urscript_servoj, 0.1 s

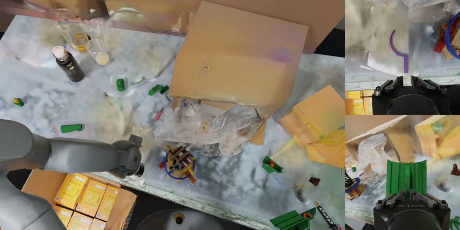R joints -153 77 69 108 57 13 -54, 85 -404 134, 89 23 -39, 6 -91 -40, 9. L joints -49 -59 125 -120 -150 20 -31, 313 178 75, 0 1 -100, -39 -92 0, 18. Camera 151 36 1158, 34 -1 -94, -4 -100 0
servoj([-2.6672, 1.3441, 1.2019, 1.8834, 0.9995, 0.2182, -0.9383]) # right
rq_move(233) # right
servoj([-0.8597, -1.0344, 2.1901, -2.0874, -2.6200, 0.3576, -0.5392]) # left
rq_move(210) # left

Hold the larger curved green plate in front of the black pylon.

servoj([-2.5859, 1.2631, 1.1820, 1.8609, 0.9342, 0.2558, -0.9601]) # right
rq_move(255) # right
rq_move(211) # left
